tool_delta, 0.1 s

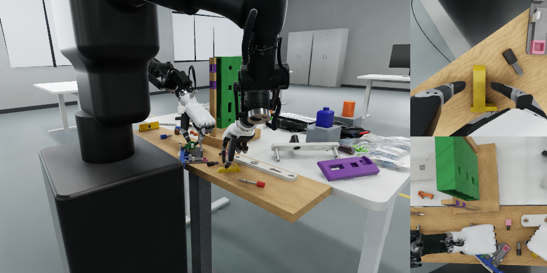R 55 317 736, -25 97 -3, -12 0 99, 33, tips -3 109 204, -4 163 211, -13 120 143, -34 125 145, -52 130 146. L -47 292 858, -18 96 -21, 76 0 -65, 23, tips 11 114 206, 12 158 210, 20 120 144, 41 126 145, 59 131 145. Camera 348, 0 30 95, 100 1 0

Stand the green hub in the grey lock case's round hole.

R500500500500500500506t500501500i500499500 L501502508500500501477t500500500
